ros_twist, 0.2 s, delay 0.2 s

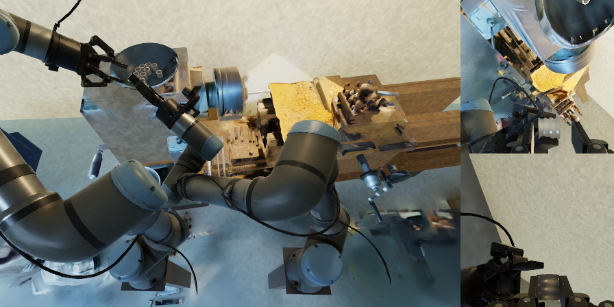R 455 260 1386, 57 74 36, 51 3 -86, 23. L 458 294 1409, 24 -67 -70, 84 -21 50, 39. Camera -93 -41 1917, 49 3 -87, 2 -100 -2

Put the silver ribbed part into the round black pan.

right_twist: {linear: {x: -0.006, y: 0.018, z: 0.019}, angular: {x: 0.00, y: 0.00, z: 0.00}}
right_gripper: {position: 0.000}
left_twist: {linear: {x: 0.000, y: 0.000, z: 0.000}, angular: {x: 0.00, y: 0.00, z: 0.00}}
left_gripper: {position: 0.040}
